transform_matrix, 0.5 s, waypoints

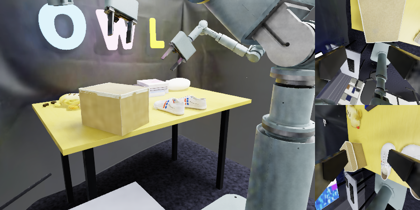R 534 -145 263, 20 68 -70, 1 -72 -70, 88. L 391 229 401, -26 25 -93, 17 -94 -30, 87. Camera -455 654 364, 78 -57 -27, -59 -81 -1
right matrix: 0.979 0.009 0.204 0.534 -0.136 -0.719 0.682 -0.145 0.152 -0.695 -0.702 0.263; gripper: 0.088
left matrix: 0.952 0.167 -0.256 0.391 0.233 -0.939 0.254 0.229 -0.198 -0.302 -0.933 0.401; gripper: 0.087

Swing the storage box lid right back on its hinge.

right matrix: 0.985 0.058 0.163 0.568 -0.097 -0.596 0.797 0.023 0.143 -0.801 -0.581 0.208
left matrix: 0.952 0.167 -0.258 0.383 0.233 -0.939 0.253 0.230 -0.200 -0.301 -0.933 0.397
